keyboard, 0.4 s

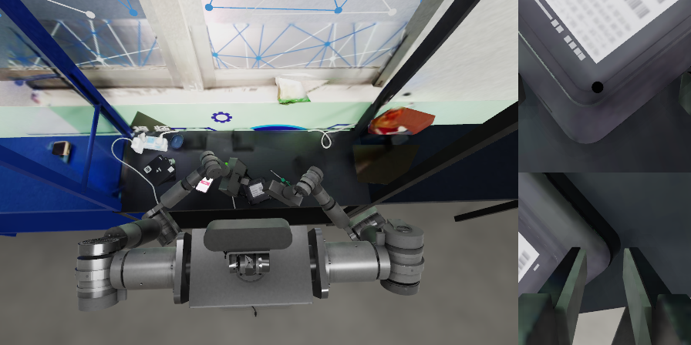R 73 1243 314, -32 94 15, 85 35 -39, 18. L -44 1258 360, 48 87 -14, -30 1 -95, 78. Camera 1280, 1 95 33, 100 -1 0

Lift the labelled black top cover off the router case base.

R> a1 r6 L> a1 x5
